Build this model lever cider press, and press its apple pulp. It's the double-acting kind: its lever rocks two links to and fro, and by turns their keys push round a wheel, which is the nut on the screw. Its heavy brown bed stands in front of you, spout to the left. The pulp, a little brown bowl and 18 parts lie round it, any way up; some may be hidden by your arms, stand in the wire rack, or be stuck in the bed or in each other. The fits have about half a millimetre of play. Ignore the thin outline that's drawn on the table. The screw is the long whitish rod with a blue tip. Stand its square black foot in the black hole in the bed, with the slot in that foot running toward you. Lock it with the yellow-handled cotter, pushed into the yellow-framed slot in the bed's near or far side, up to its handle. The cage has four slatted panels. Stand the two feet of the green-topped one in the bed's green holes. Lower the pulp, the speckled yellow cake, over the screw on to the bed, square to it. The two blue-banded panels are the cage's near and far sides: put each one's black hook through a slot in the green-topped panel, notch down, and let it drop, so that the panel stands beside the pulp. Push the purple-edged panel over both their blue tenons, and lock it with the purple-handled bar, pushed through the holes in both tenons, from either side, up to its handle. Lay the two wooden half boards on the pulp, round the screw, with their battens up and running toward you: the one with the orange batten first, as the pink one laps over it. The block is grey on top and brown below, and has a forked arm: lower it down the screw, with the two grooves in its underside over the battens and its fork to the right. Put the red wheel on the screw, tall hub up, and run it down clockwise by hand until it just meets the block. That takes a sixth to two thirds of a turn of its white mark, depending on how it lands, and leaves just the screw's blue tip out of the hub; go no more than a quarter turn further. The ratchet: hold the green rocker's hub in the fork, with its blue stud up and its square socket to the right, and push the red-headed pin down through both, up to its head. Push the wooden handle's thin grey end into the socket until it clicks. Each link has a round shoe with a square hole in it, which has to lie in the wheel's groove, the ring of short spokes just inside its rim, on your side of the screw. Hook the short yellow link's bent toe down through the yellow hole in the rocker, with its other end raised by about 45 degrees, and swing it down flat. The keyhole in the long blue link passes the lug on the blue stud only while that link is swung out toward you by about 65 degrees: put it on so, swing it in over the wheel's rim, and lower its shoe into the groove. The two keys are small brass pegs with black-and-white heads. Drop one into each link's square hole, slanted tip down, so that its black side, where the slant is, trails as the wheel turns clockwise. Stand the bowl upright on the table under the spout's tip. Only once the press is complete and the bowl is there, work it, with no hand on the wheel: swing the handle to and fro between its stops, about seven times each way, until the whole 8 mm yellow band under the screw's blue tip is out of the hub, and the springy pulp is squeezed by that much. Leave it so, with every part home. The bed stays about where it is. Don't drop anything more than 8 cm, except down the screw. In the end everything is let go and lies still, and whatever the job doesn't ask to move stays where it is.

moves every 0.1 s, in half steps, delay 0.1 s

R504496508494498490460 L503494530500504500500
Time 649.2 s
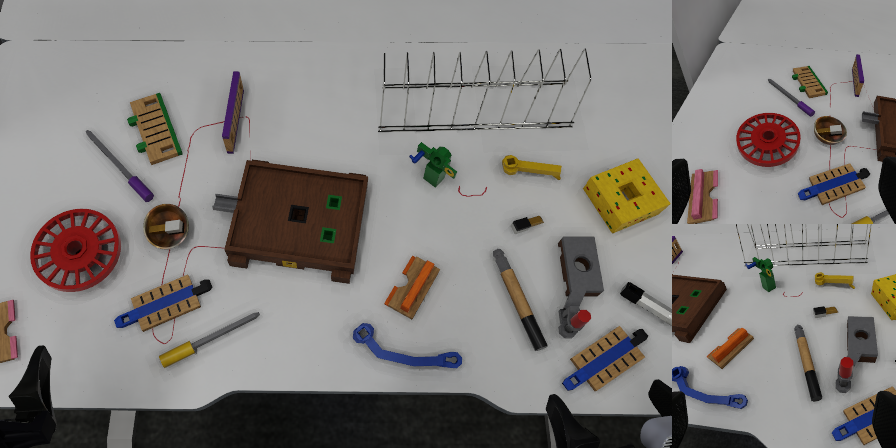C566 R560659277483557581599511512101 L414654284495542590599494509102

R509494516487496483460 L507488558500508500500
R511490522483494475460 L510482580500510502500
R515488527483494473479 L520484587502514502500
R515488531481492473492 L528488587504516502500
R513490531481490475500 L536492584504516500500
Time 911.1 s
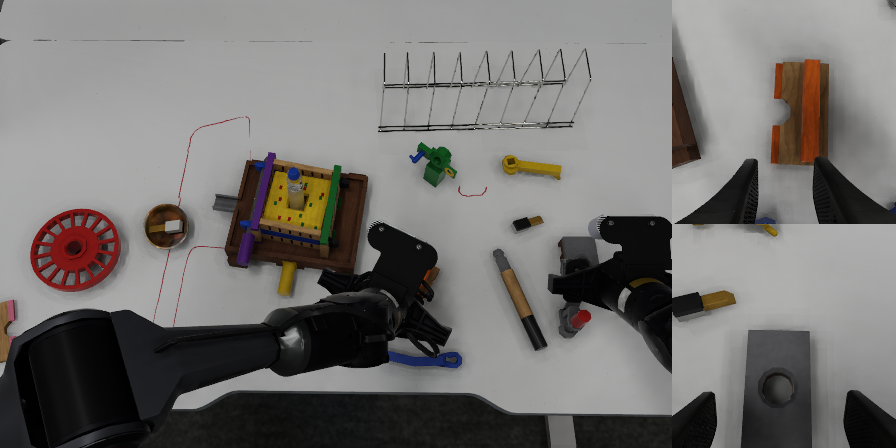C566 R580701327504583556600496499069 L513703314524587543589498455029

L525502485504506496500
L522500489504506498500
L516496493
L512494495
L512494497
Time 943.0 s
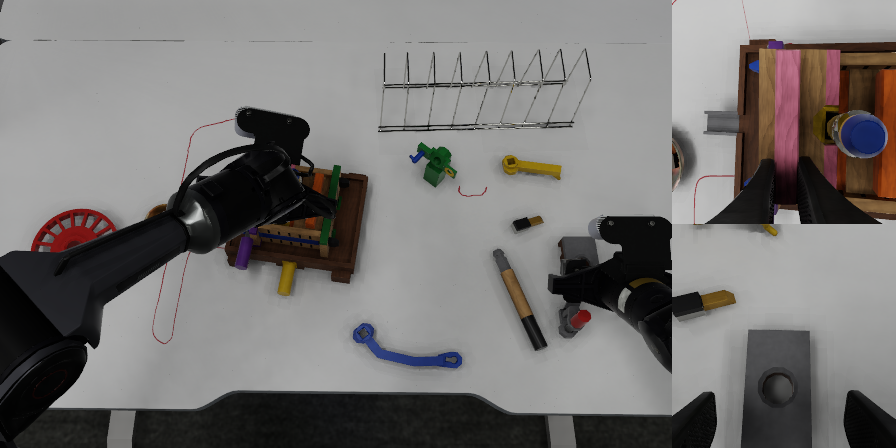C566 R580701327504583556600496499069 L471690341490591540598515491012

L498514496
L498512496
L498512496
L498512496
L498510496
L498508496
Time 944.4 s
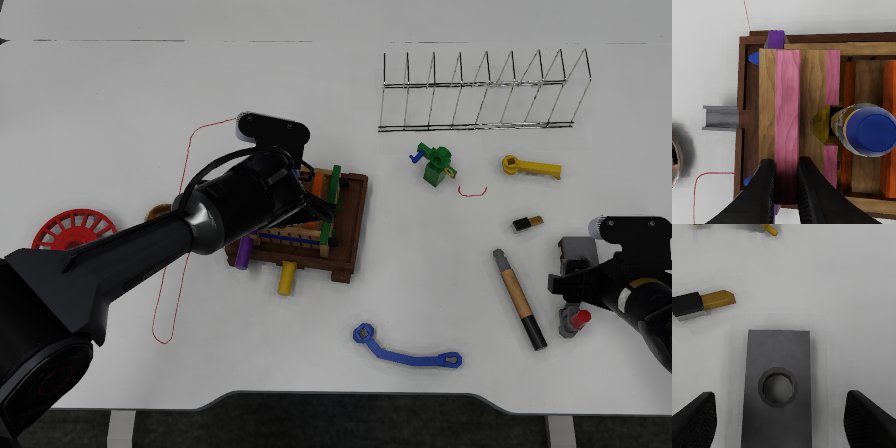C566 R580701327504583556600496499069 L471692340488592538598516491012

L508506498
L514504495
L518502493502502496490
L520502495
L514500497
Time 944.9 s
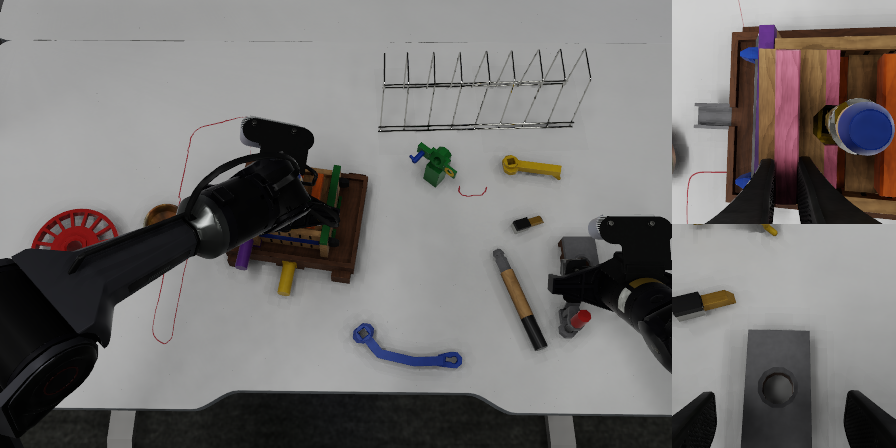C566 R580701327504583556600496499069 L472693339489591539598516491012

L516500495500504498490
L520502495
L520500495
L516502497494504498490
L510502500488502499490
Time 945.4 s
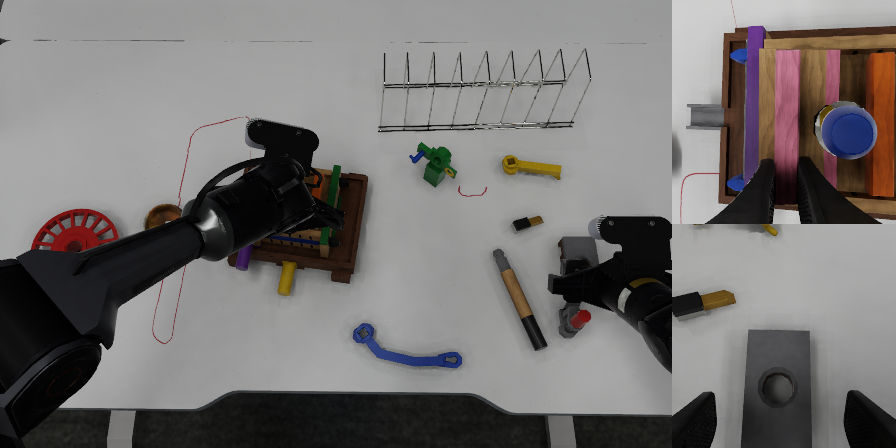C566 R580701327504583556600496499069 L474694339489591539598516490012

L506500500482502501490
L506500500480500499490
L504502500484500491490
L502502500489500482490
L500504502493500478490
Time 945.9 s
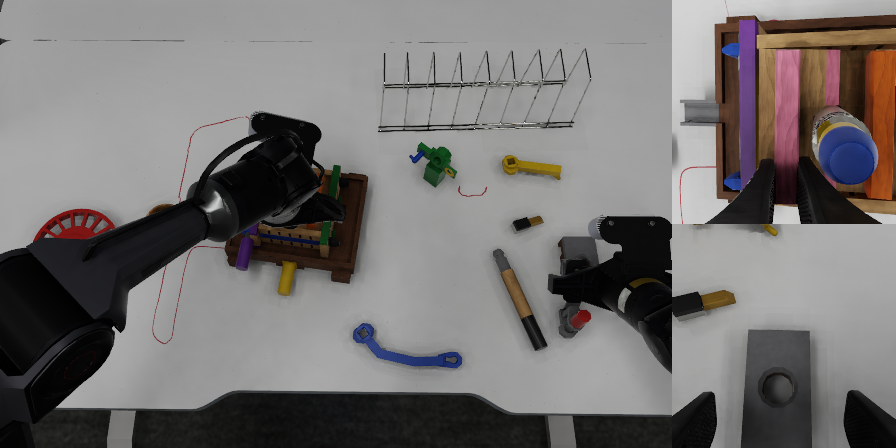C566 R580701327504583556600496499069 L474694339490595530598514488012

L500502502497500476490
L498500502497500478490
L496500502497500480490
L492500502497498488490
L488502503498498494490
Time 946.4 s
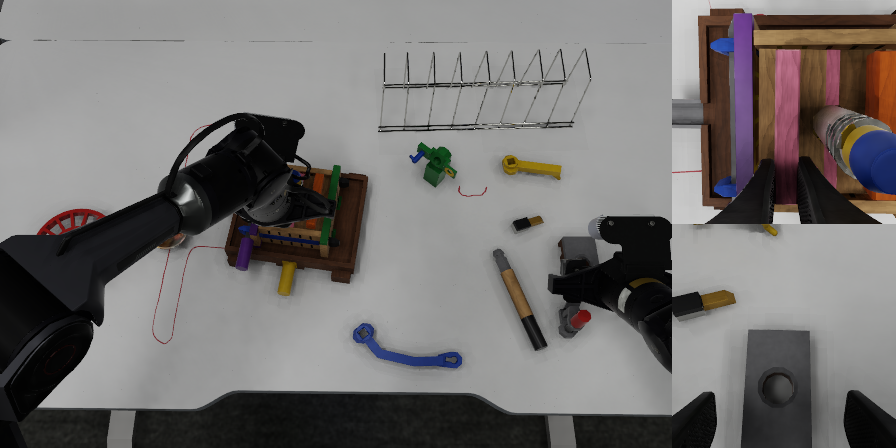C566 R580701327504583556600496499069 L474696339502596527599502488012

L490500502
L492502500
L496502502
L502506500
L506508500500500496490
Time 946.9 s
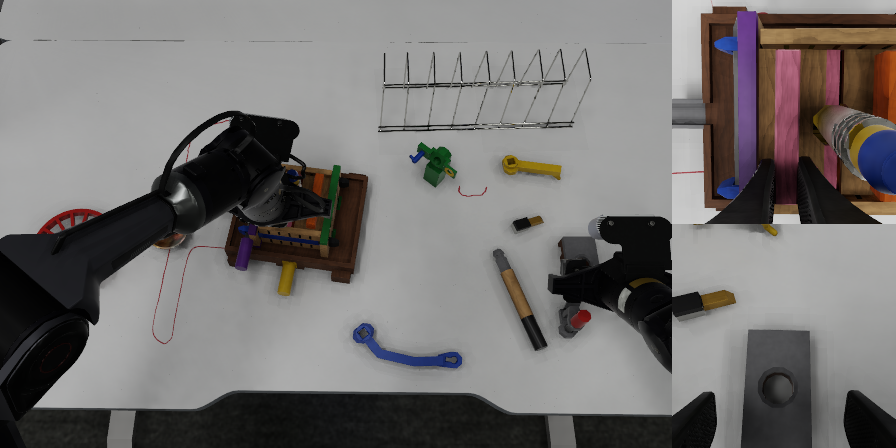C566 R580701327504583556600496499069 L473697339503596527599501488012

L504512496
L498514494496500500490
L498512494
L494514492494498502490
L491518488492498502490
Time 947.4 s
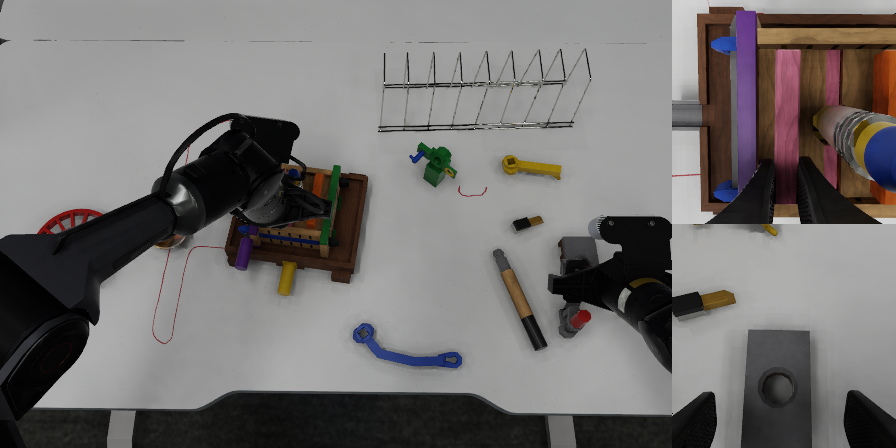C566 R580701327504583556600496499069 L473697339503596527599500488012

L491518488492498502490
L491518488492500502490
L491518488492498502490
L494514492494498500490
L498508494
L498508494496498500490
L498504498498498498490
L502500502500500498490
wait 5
R496508502 L500500500500498498514
R492514508500498500500
R495522512
R495524518 L500500500500500500491
R497522522 L498478494500500500491
R497516524 L497462488500500500495
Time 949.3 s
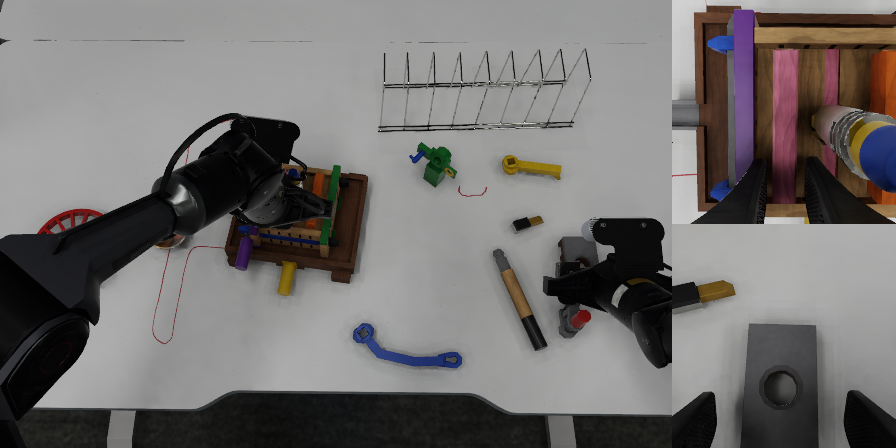C566 R580706327503584554600496500069 L474697339504596527599499488016

R499508524 L495460488
R499506522 L497454488
R499506522 L500454490
R499504520 L502456492502502502500
R499502518 L504460492
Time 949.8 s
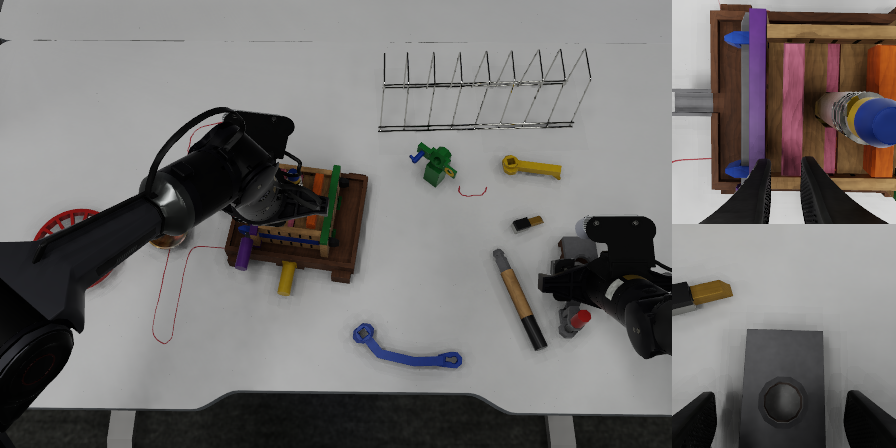C566 R579709330503584554600496500069 L472691337503596527599499489016

R499502518 L504464492
R499500516 L504470494
R501502518 L502476496
R501506520 L504482498
R501508522 L504484498
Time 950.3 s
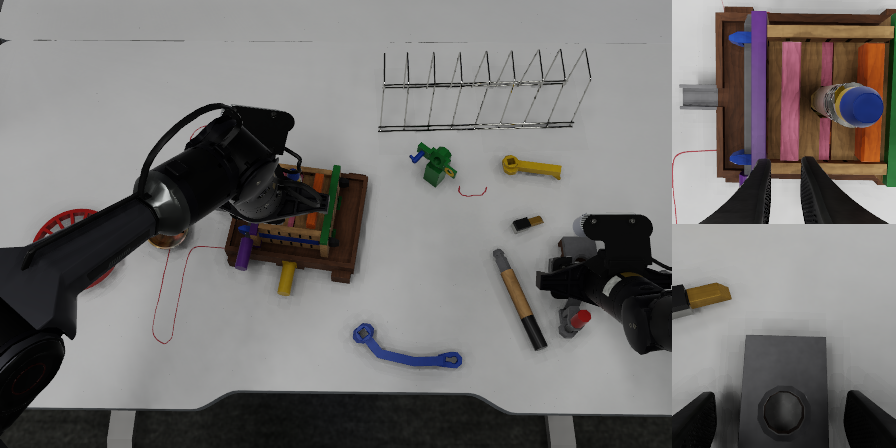C566 R579710331503584554600496500069 L473689336503596526599500489016

R499506520 L504484498
R499500516 L504484498
R501496512 L502486498
R501496512 L502492500
R501496512
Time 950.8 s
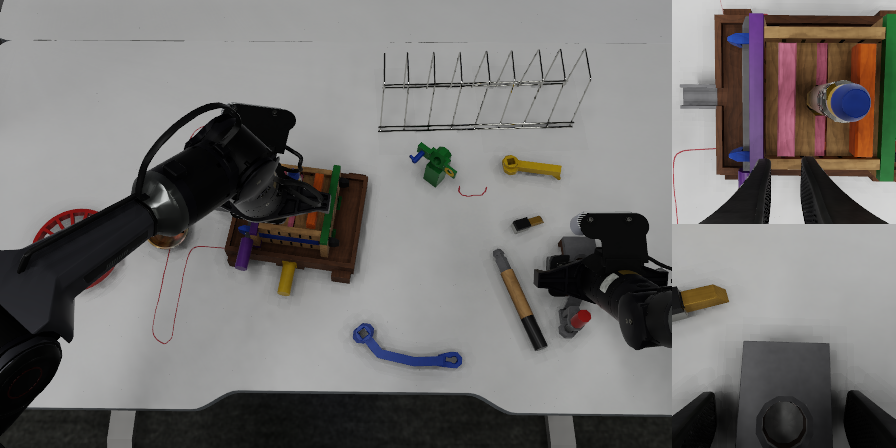C566 R579712332503584554600496500069 L473687336503596527599500489016

R501496512
R500496508
R500498504
hold
hold
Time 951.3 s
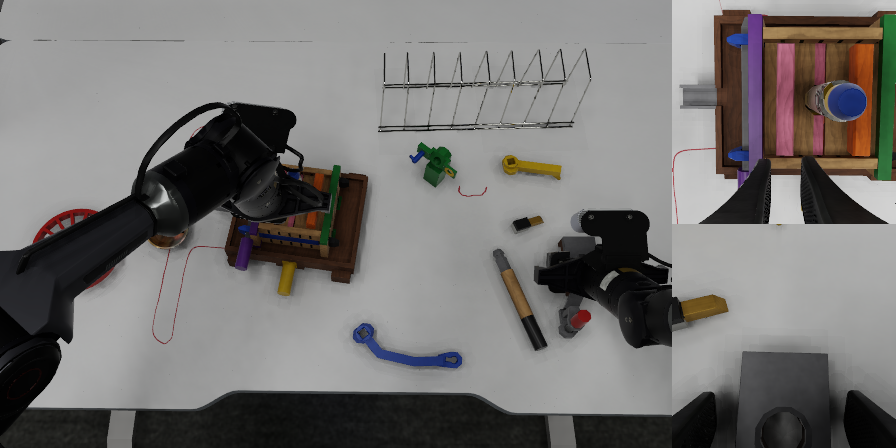C566 R579711333503583556600496500069 L473687336503596527599500488016

hold
R500500500500500500460 L470498511496496496527
R500500500500498500460 L443498521492490490526
R500500500500498500460 L421496530489486488514
R500500500500500500460 L433500521489488488500
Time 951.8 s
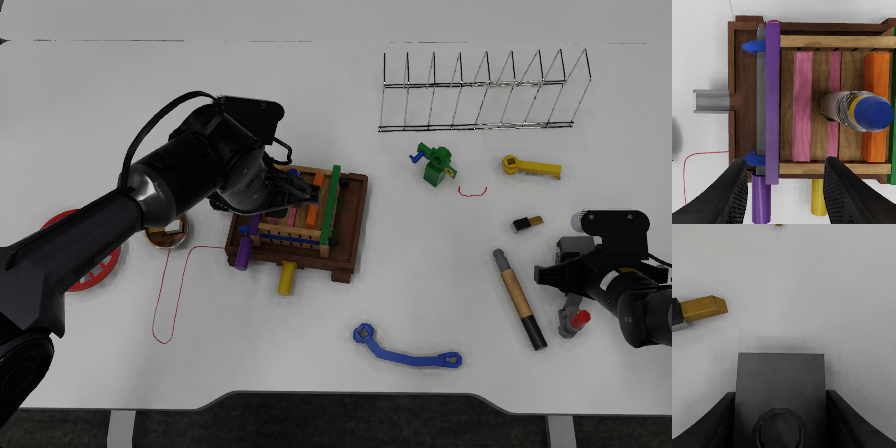C566 R579712333503583556600496500044 L467685339506597526600496491041

R500500500500500500460 L432506511489488488500
R500500500500500500460 L426508507487488487500
L418510506487486483500
L436508505489488486500
R500486500 L436510497489488484500
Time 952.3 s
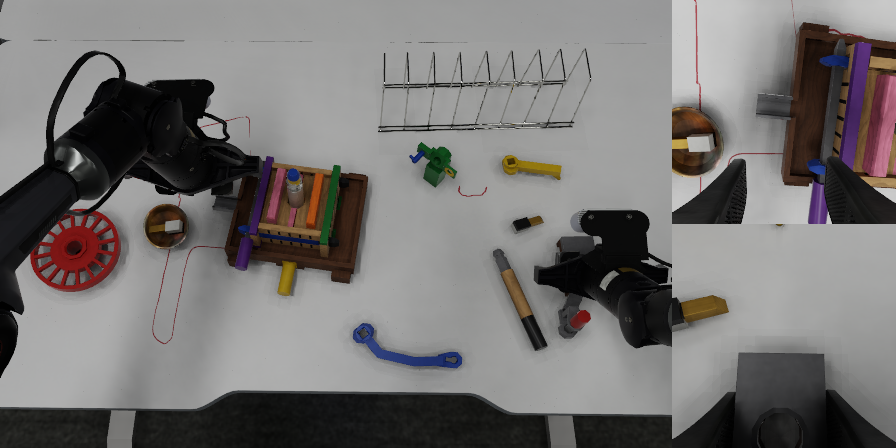C566 R579712333503583556600496500044 L452685343512597520599488501042

R500472500 L432512493489488482500
R500460500 L419514490489486480500
R500460504 L438512491491488484500
R501450518508498496490 L439514485493488482500
R501440528512496491490 L433516479493486478500
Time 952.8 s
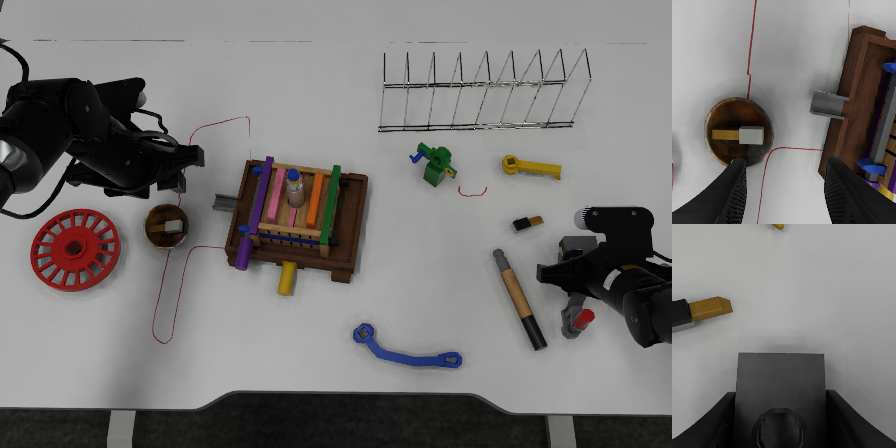C566 R579708333503584554600496500044 L440687342521596517597478509042

R502430534514496489490 L423518475493482476500
R501442528512496491490 L441514481495486480500
R498438536512494489490 L447516476495484480500
R494432546512492489490 L445518470497482476500
R491420558515490485490 L438522465497480474500
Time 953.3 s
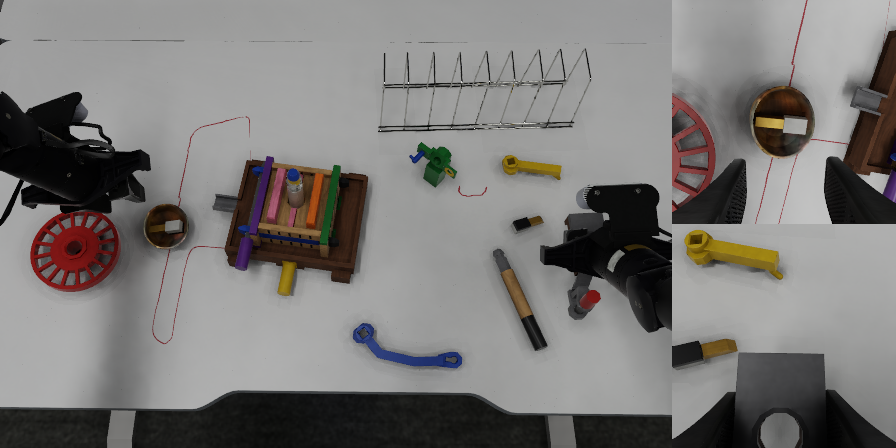C566 R579698339506581559599490503044 L427689338531593517592465521042

R492434544514492489490 L457516474497484480500
R484438545509490488490 L463516474499484480500
R474436549507488488490 L461518470501482478500
R469428557507486488490 L452522462501478474500
R478442543508490490490 L467516471501482480500
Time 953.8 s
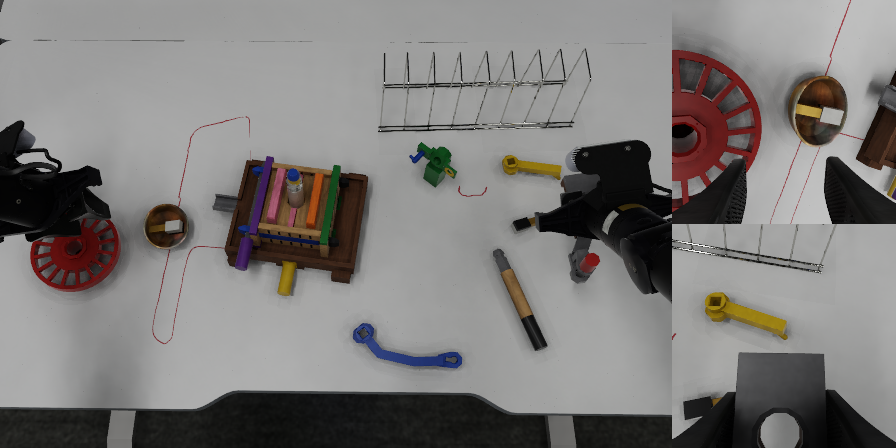C566 R575687349507577564598482511044 L417693332541588522583454532042

R470450539506486492490 L471514473503482482500
R458454540502484494490 L471518471503480480500
R444448547500480492490 L462520468505476476500
R458458536502486496490 L475514477503480482500
R451460530500486498490 L477516479505480482500
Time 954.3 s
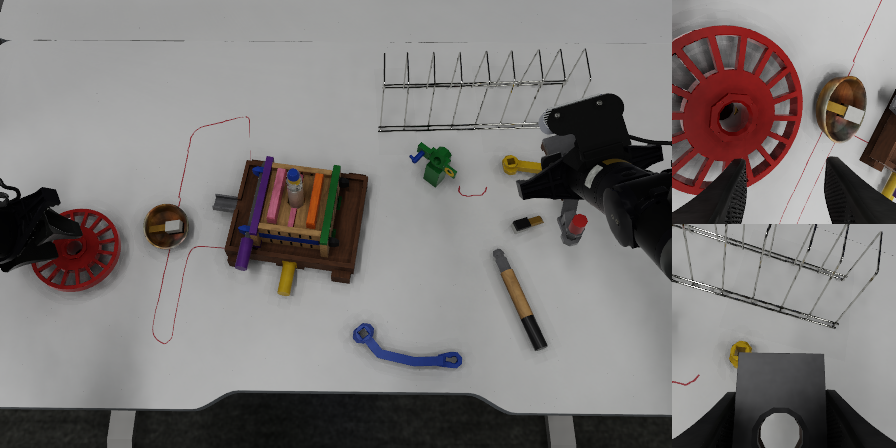C566 R568680357504576565595477521044 L411695327547583529573445539042

R441462531498482498490 L475520475505478480500
R429456533498478498490 L469524469507474478500
R447462524500482500490 L479518477503480482500
R443464521500482500490 L483518479505480484500
R433468519498478500490 L479518477505476482500
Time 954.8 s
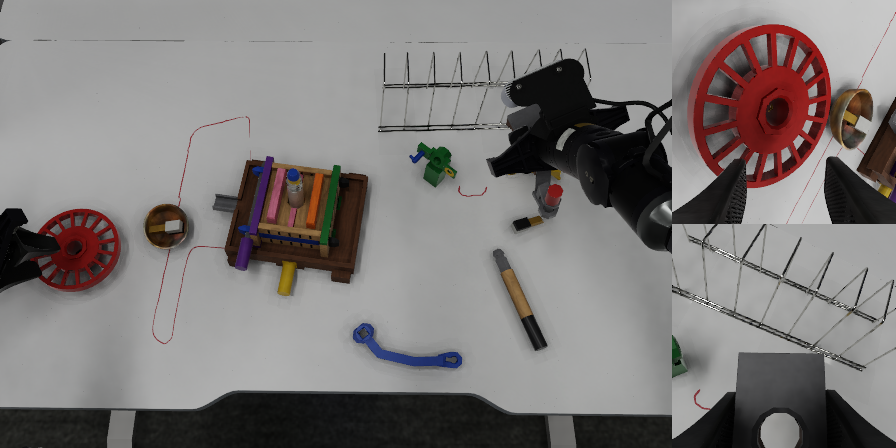C566 R557675362498578563591476533044 L405698324550577540562437546042

R419464522496474500490 L473522473507472480500
R439468515500480502490 L481516481505478484500
R436470509498480502490 L483514481507478484500
R428470507498478502490 L479516479507474484500
R414468508496472502490 L473520473509470482500
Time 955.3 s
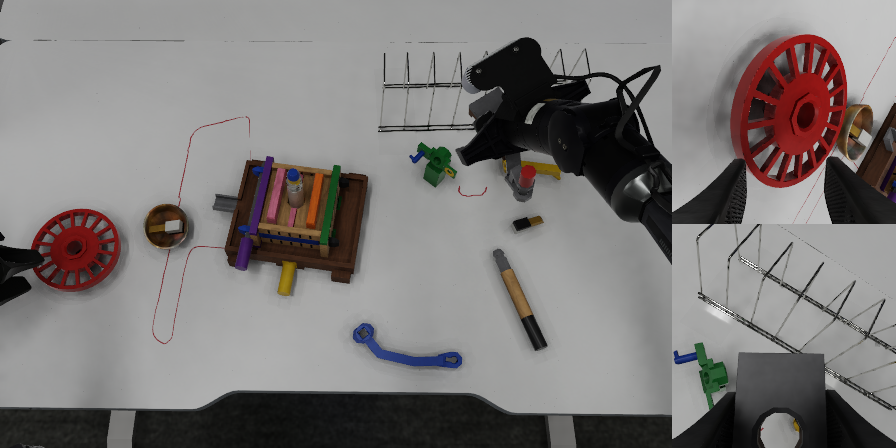C566 R543673365488581558584477549044 L400701320548571552548429552042

R436470505498480504490 L483514483505478486500
R434472499498478504490 L496508490504488490500
R426472497498476504490 L504504496502494492500
R418472496498472504490 L508504498502496492500
R407472490496468506490 L508502498502496492500
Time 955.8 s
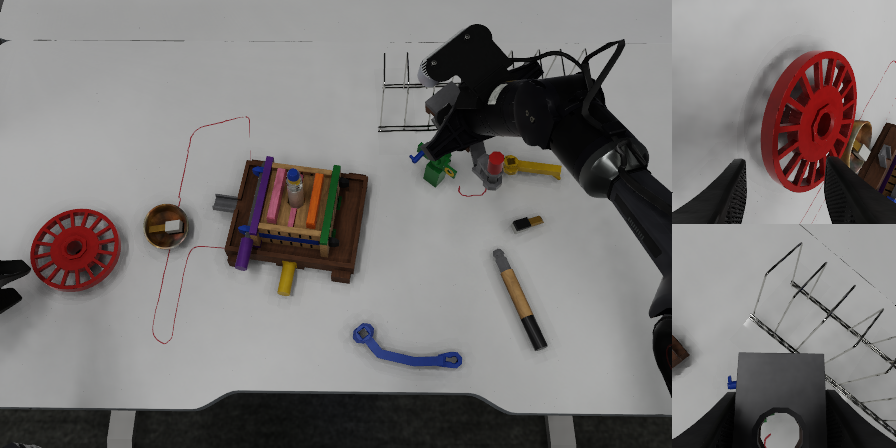C566 R530671366479582553576480562044 L398702318546568557542427553042

R407474484496466506490 L508502496500496492500
R413474484496468506490 L506502498500496494500
R413476478496468506490 L504502498
R411476474496466508490
R417476474496468508490
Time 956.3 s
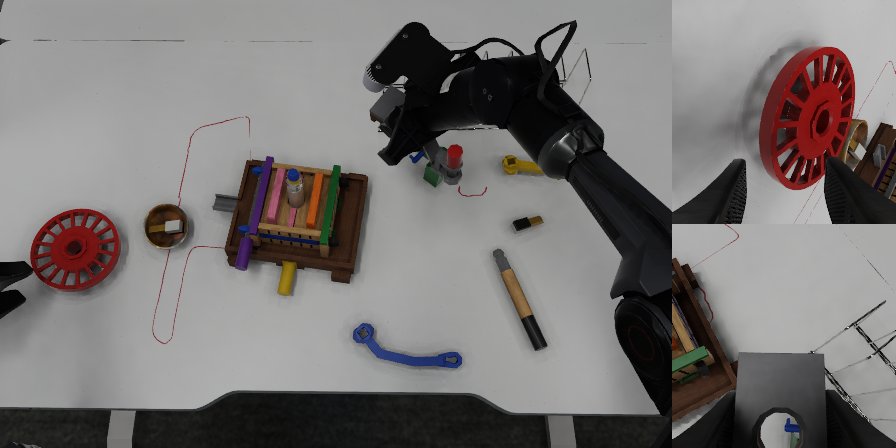C566 R511670362465584542559485579044 L399702318547566558538425554042

R417478470496468508490
R414478464496466508490
R422480466496468508490
R422482460494468508490
R424482459494468508490
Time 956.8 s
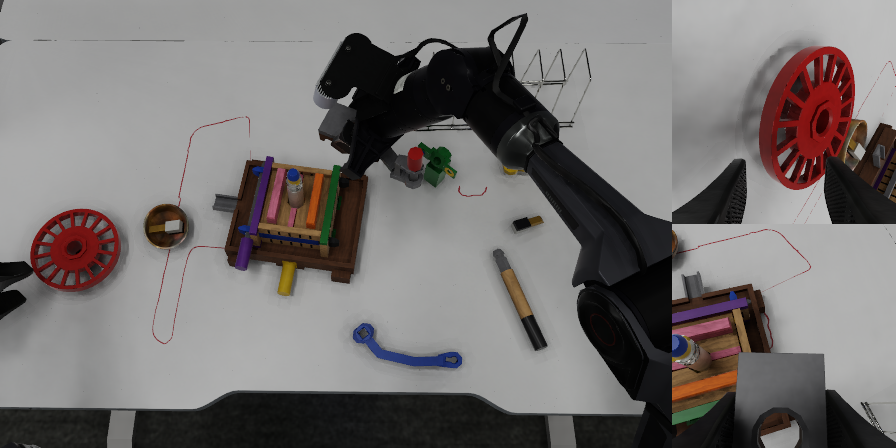C566 R496670356455584529541490591044 L399702318547566558538425554042

R430482459496470508490
R451480470498478508490
R459480474498482508490
R463482476498484508490
R465482478498484506490
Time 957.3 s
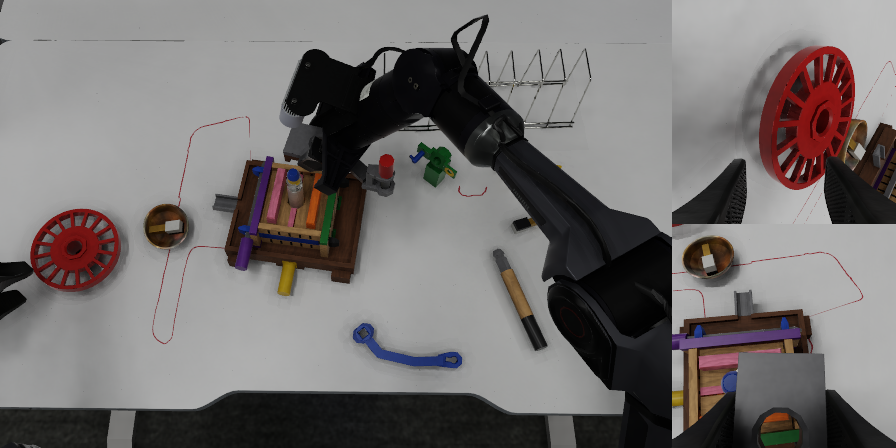C566 R487672352450584520528494596044 L399702318547566558538425554042

R465482476496484506490
R469482477498486506490
R473480479498488506490
R475480481498490506490
R477478481498490508490
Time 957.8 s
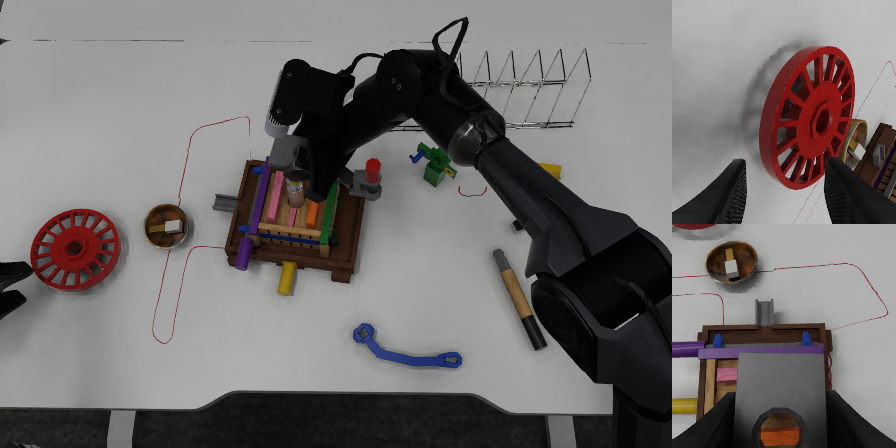C566 R483673349448584514520496598044 L399702318547566558538425554042

R477478481498490508490
R479478483498492506490
R483478487500494506490
R487478487500496506490
R491478488500496504490
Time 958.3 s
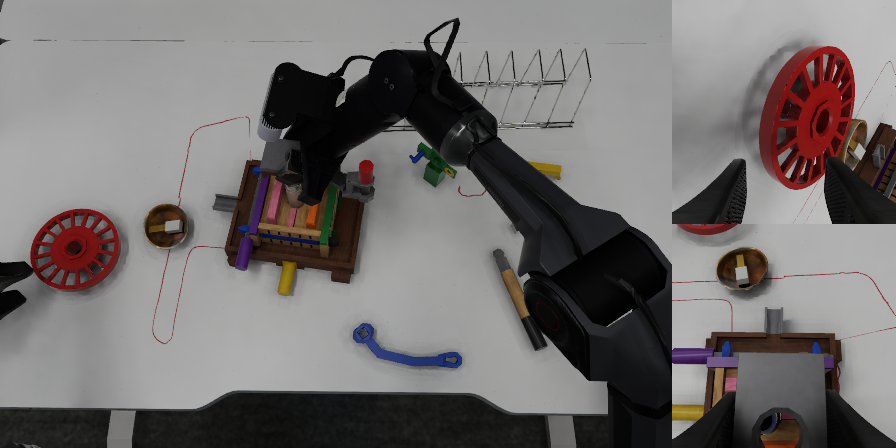C566 R481673348447584512517496598044 L399702318547566558538425554042

R491478488
R491478488498496506490
R494478490
R496480494
R498484498
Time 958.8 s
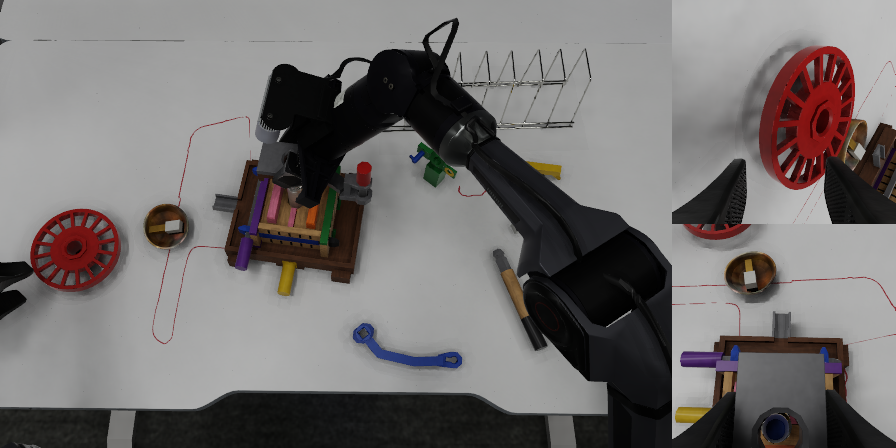C566 R480673346445583510515498599044 L399702318547566558538425554042

R500488500
R500490502
R500494502
hold
hold
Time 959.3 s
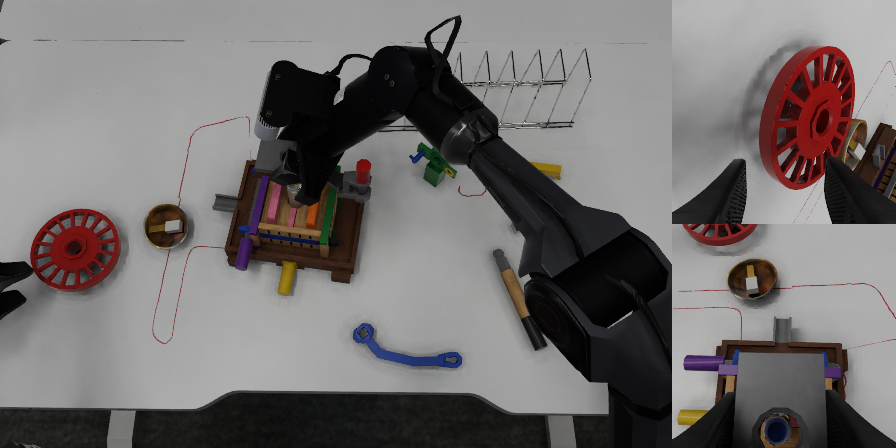C566 R479671346445583510515498599044 L399702318547566558538425554042

hold
R502506500
R502512498
R502514498500502502490
R502520500
R500522504
R500518506
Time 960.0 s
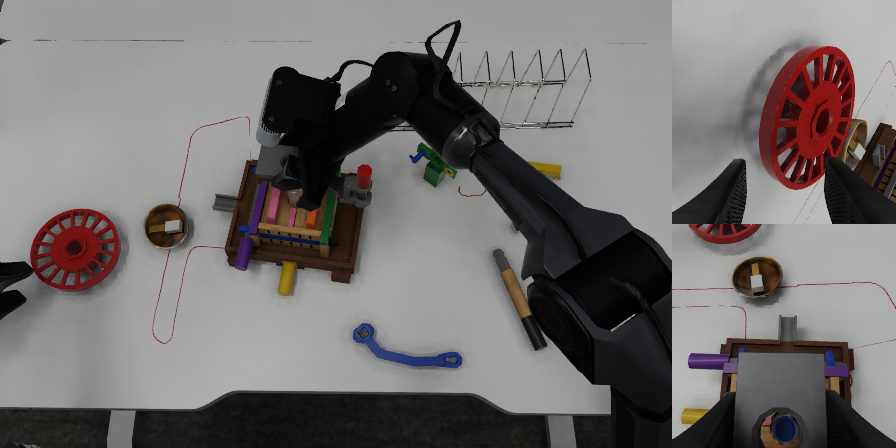C566 R479673345444582510514498599044 L399702318547566558538425554042

R500518506
R500522506
R500522506
R500522506
R500524506
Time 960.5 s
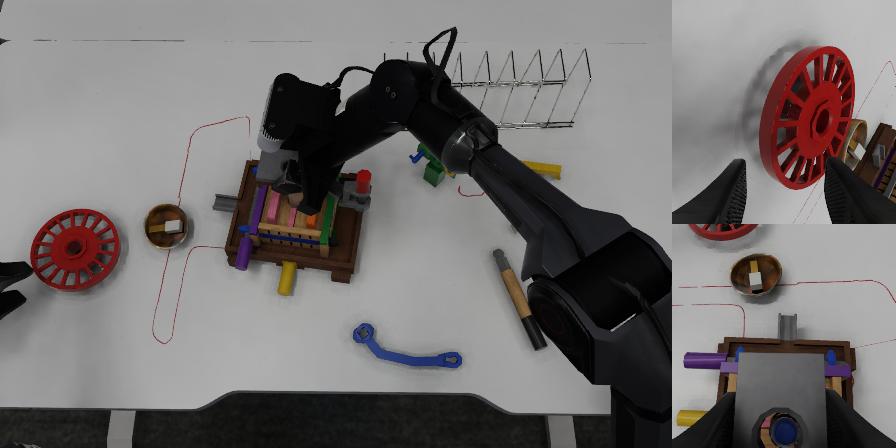C566 R479675345443582510514498599044 L399702318547566558538425554042

R500526506
R500528506
R500532506
R500532504
R502534504
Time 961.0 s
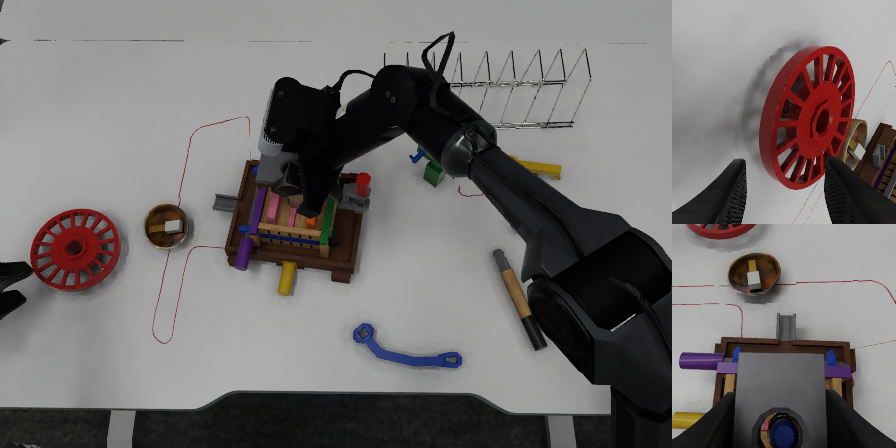C566 R479677345443581511514497599044 L399702318547566558538425554042

R502538504
R500536504
R500538506
R502538504
R502538504
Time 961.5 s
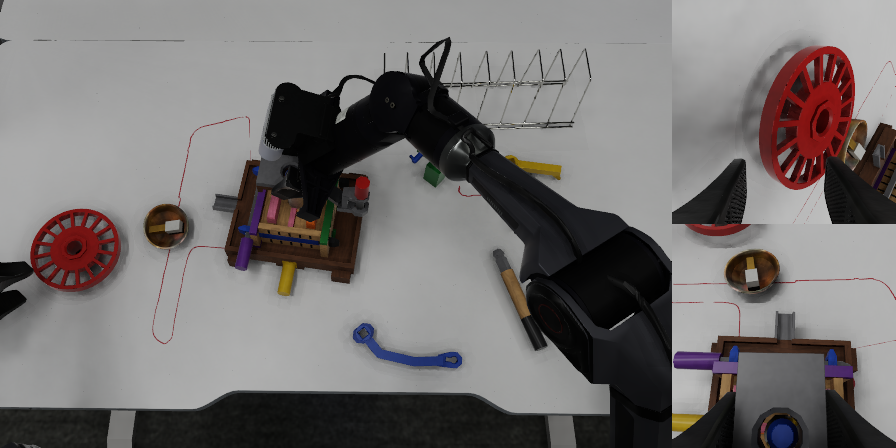C566 R479679346442581512514496599044 L399702318547566558538425554042

R502542502
R502546502
R502544502
R502542502
R502540502
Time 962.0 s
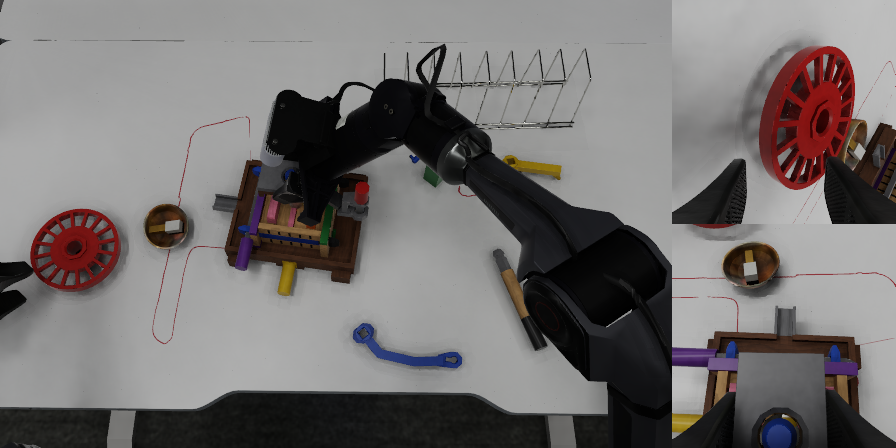C566 R479682345443581511514496599044 L399702318547566558538425554042

R502538502
R504540502
R504542502
R502540502
R502540502
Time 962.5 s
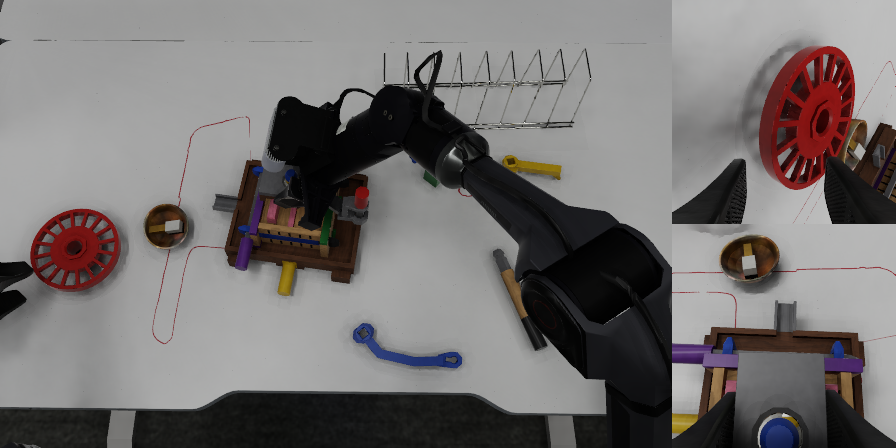C566 R479685345443581511514496599044 L399702318547566558538425554042

R502540502
R502538502
R504540500496502496490
R506540498496502494490
R506536498496502494490
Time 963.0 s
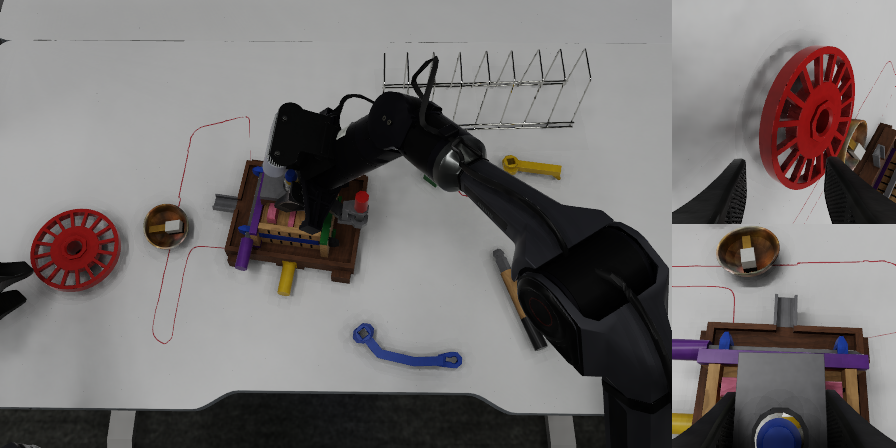C566 R479688345443581511514497599044 L399702318547566558538425554042

R506536496494502494490
R508538496494502494490
R508536494494502494490
R510540492494500492490
R510544490492500492490
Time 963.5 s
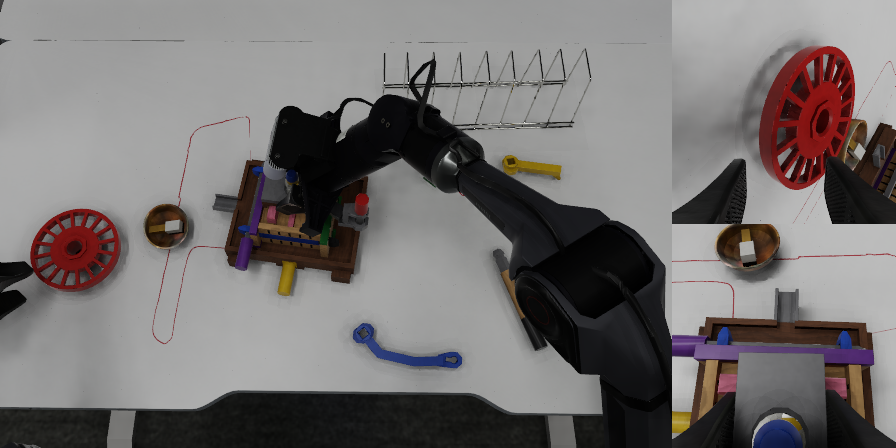C566 R479690345443582511515497599044 L399702318547566558538425554042

R510542490492500492490
R510540492492500492490
R510536490494500492490
R508530492494500494490
R506524494496500496490
R506522496
R506518498
R504514500498502498490
R504512500
R502508500
R502502502500502500490
R502502504
R502502504
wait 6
R500502500502502500514 L509512514502502502500
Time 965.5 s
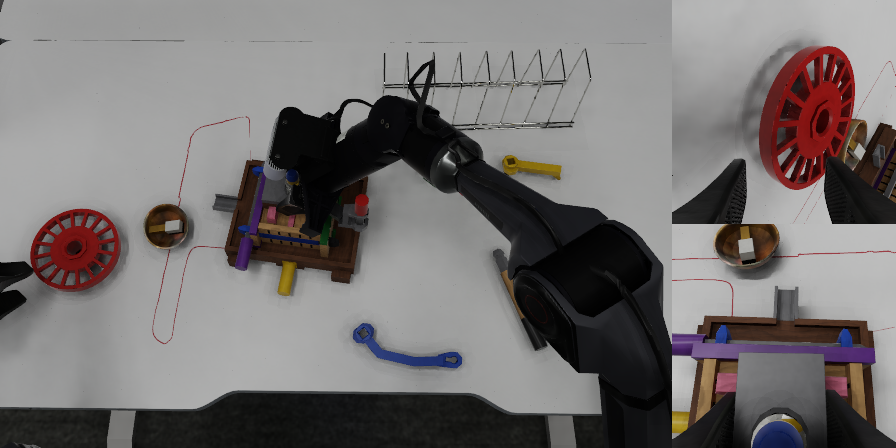C566 R479690345444582510515498599044 L399702318547566558538425554042

R500502500502500500514 L519526525
R502502502500500500512 L519528525
R502510498 L515524521
R516498493 L511520516
R526484491 L509516514
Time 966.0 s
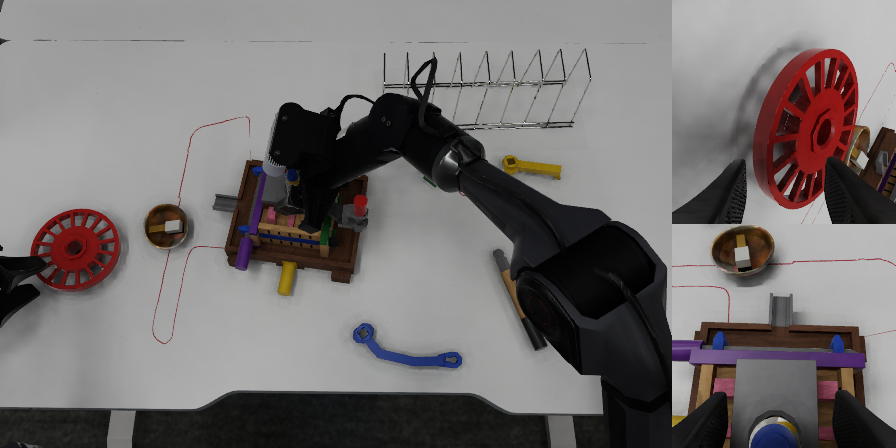C566 R479689346443581512516496599057 L401706322547565559538424553042

R528480489 L506514510
R530478489 L506512508
R527486487 L506510506
R527490487496498496500 L506510506
R526494489496498494500 L504510504
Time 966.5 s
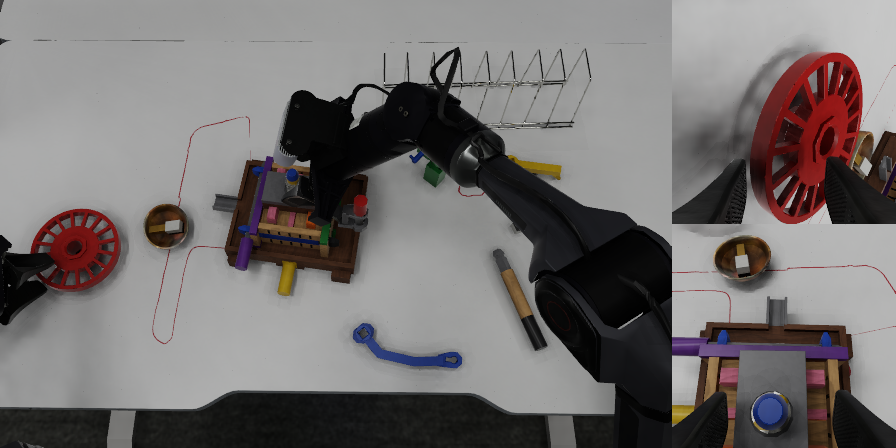C566 R482682346442580514516495599057 L403707323547565559538424553042

R524498489496498494500 L504510504
R522500489496498494500 L504508504
R516504489496498496500 L506510506
R514508491496498496500 L508514510
R512512491496498494500 L508514508
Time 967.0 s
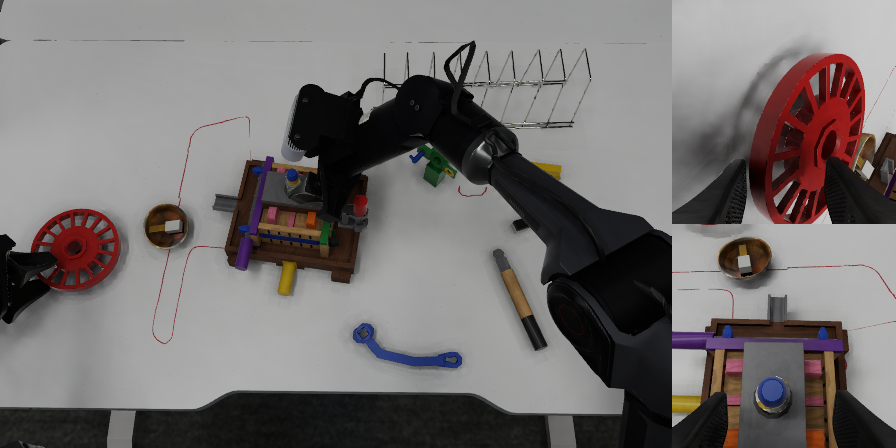C566 R485679346442580514517495598057 L403709325547565559538424553042

R510512492496498496500 L506510506
R510512492496498496500 L504506502
R510512492498496496500 L502504500
R508510494 L502504500
R506508496 L502504500
